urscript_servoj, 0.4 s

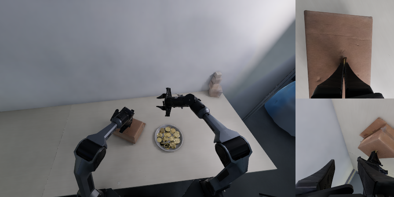R joints 8 98 -82 47 41 74, 430 -78 281, 51 63 -59, -82 13 -56, 45. L joints -31 113 -83 18 57 -99, 393 142 122, 28 14 -95, 85 -49 18, 1. Camera -64 16 915, 64 -3 -77, -8 -100 -3
servoj([0.1428, 1.7116, -1.4312, 0.8175, 0.7076, 1.2853]) # right
rq_move(140) # right
servoj([-0.5409, 1.9646, -1.4513, 0.3074, 0.9902, -1.7360]) # left
rq_move(253) # left

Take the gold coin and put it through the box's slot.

rq_move(138) # right
rq_move(214) # left
